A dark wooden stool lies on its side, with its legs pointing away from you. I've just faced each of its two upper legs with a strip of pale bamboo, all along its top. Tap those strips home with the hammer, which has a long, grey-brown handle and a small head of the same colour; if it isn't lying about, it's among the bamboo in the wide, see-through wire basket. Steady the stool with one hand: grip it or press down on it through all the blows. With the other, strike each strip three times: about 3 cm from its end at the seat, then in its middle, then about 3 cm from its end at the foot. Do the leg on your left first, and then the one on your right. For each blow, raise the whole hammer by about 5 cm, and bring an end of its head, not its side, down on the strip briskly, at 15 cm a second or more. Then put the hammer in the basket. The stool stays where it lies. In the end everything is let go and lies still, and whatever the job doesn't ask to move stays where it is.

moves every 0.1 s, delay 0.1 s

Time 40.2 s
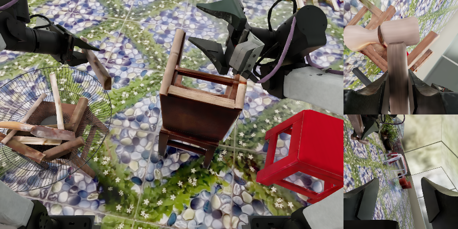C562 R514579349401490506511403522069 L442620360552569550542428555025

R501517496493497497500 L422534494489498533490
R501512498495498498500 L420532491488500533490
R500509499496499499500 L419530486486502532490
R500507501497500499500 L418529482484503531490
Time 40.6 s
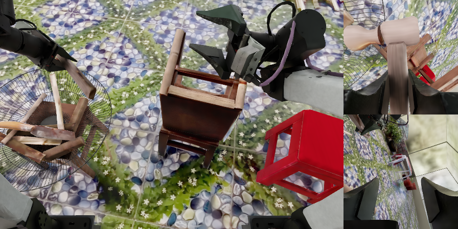C562 R515582348400492504509404525069 L418631359526586543560451563025

R500505501 L418527477482504530490
R500503502 L418526473480504529490
R500502502 L419529469479505528490
R500501501 L419533467478505527490
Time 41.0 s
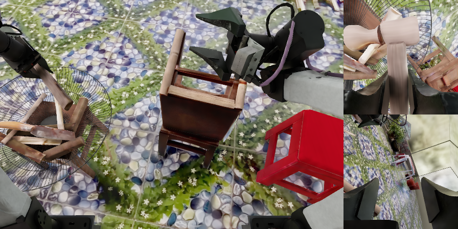C562 R514583348400493504508404528069 L394640355503596529571478567025

L429537468479505523490
L437538470480505520490
L453536476485504516490
L465533483489503513490
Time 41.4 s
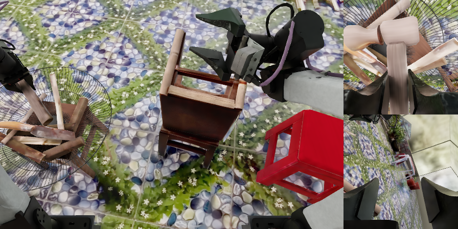C562 R514583348400493504508404527069 L376653347487598512576502565025

L476527490494502510490
L482525492495501507490
L485518491496501505490
L487511491496500505490
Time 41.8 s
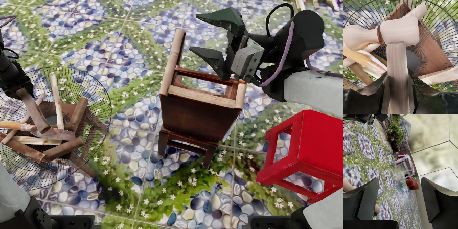C562 R514583348400493504508404527069 L373660347483598510577507563025

L488506490496500505490
L488504490496499505490
L488504489495499504490
L489504488495499504490
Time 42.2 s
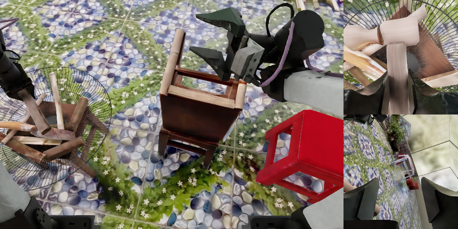C562 R514583348400493504508404527069 L372660347482598511577507563025

L491503489495499503490
L494503491496499502490
L497503494
L500502496
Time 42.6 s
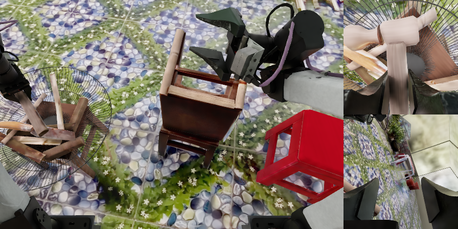C562 R514583348400493504508404527069 L370661346479597508576511563025

L501501498
L502500498
L502500499
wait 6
L501511499
L501521500
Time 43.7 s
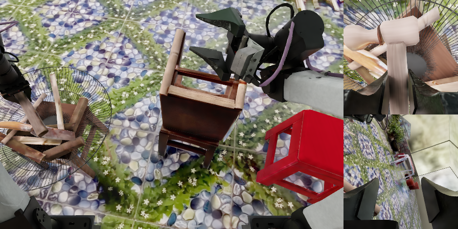C562 R515583348400493505508404527069 L369661345479597507576512563025

L500533501
L499539505
L497535510504500501490
L495529513506500502490
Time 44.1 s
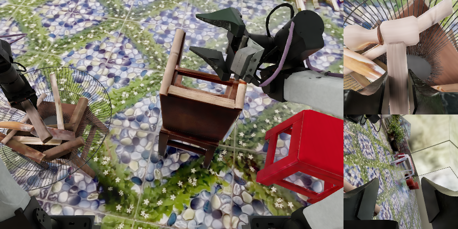C562 R515583348400493505508404527069 L371671341481598501577514563025

L494520514507500503490
L495515514507500503490
L495509512506500502490
L496505511505500502490
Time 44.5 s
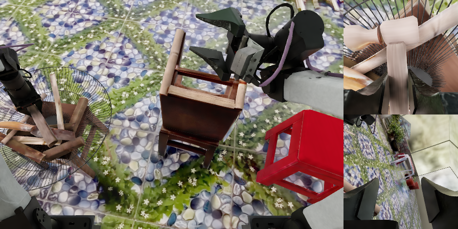C562 R515583348400493505508404527069 L371678342480598503577513563025

L496502510504500502490
L497501509504500501490
L497501508504500501521
L497500508504500501521
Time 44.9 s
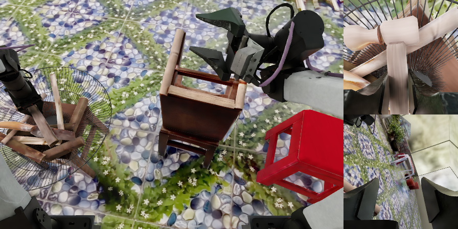C562 R515583348400493505508404527069 L370679343480598504577513563026

L497500508503500501519
L499500505
L499500503
L500500502
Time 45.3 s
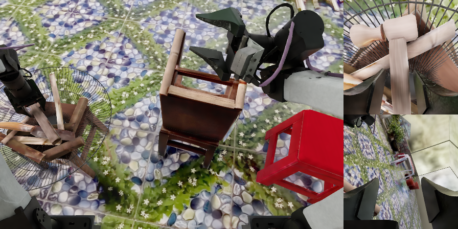C562 R515583348400493505508404527069 L370679344479598506577512563045

hold
L500494501
L500488501
L500475501
L501462501
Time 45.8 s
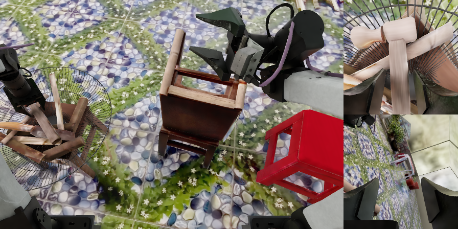C562 R515583348400493505508404527069 L369678345478597508576512563045

L502445497500500499507
L503430496499500499507
L503422496500500500522
L503424495500500500518
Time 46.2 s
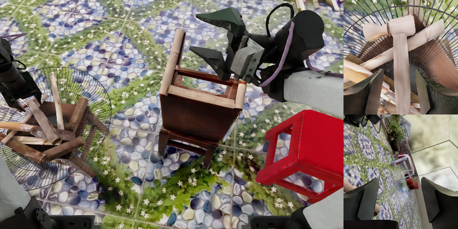C562 R515583348400493505508404527069 L368665348478597509576512563058

L506447489498500499511
L507468485496500498500
L508482484495500498500
L506485487497500498500
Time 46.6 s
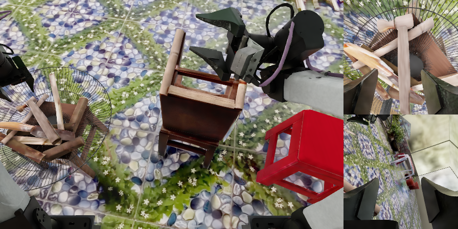C562 R515583348400493505508404527069 L368655347478597509576512564069

L505485491
L504485492
L503485494
L502488496
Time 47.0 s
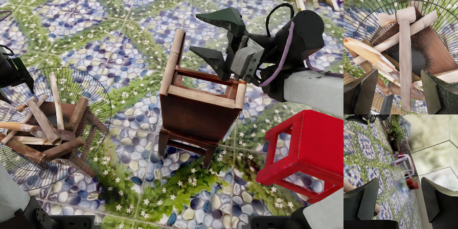C562 R515583348400493505508404527069 L369653346479597507576512563069

L502493498
hold
L501503499
L501503500
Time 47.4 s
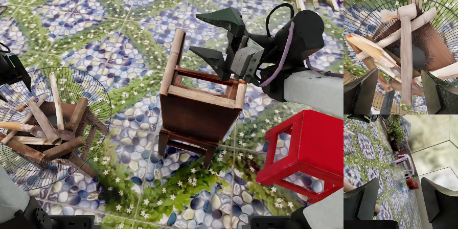C562 R515583348400493505508404527069 L369651345478597508576512563069

L500503500
L501503500
L501503500
L500503500
L500503500
L501503500
L501503500
L500502501
L500501502
L500501502
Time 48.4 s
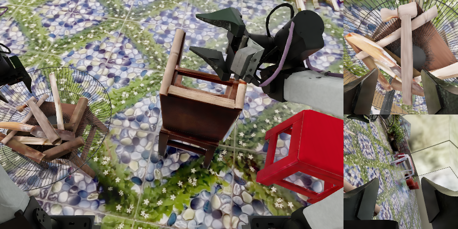C562 R515583348400493505508404527069 L370651345479597507576512563069

L500501502
L500501502
L499501502
L499501502
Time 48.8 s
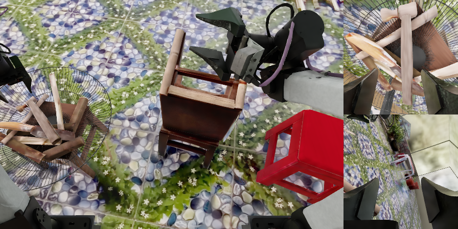C562 R515583348400493505508404527069 L370651345479597507576512563069

hold
hold
hold
hold
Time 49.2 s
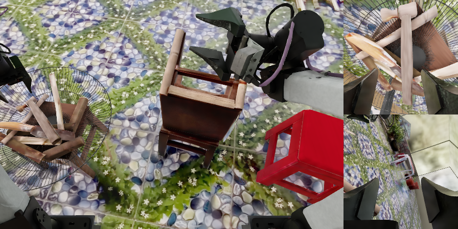C562 R515583348400493505508404527069 L370651345479597507576512563069

hold
hold
hold
hold
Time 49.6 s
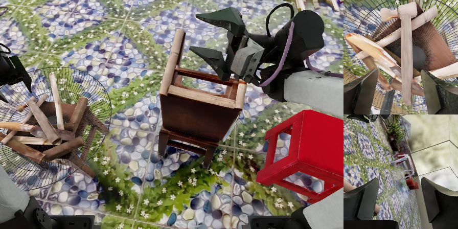C562 R515583348400493505508404527069 L370651345479597507576512563069

done
